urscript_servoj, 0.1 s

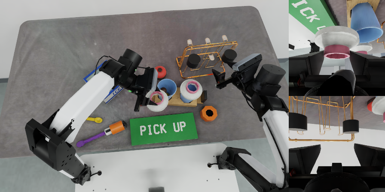R joints -12 64 42 -9 -30 -16, 352 -290 196, 83 34 -44, -37 93 2, 70. L joints -36 103 89 -58 42 66, 255 -24 173, -23 -68 -70, 95 -31 0, 51. Camera 35 33 796, 35 -2 -94, -8 -100 -1
servoj([-0.2094, 1.1154, 0.7369, -0.1509, -0.5220, -0.2843]) # right
rq_move(50) # right
servoj([-0.6273, 1.7904, 1.5561, -1.0073, 0.7394, 1.1476]) # left
rq_move(106) # left

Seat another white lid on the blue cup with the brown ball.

rq_move(48) # right
servoj([-0.6345, 1.8750, 1.6782, -1.0164, 0.7329, 1.0953]) # left
rq_move(154) # left
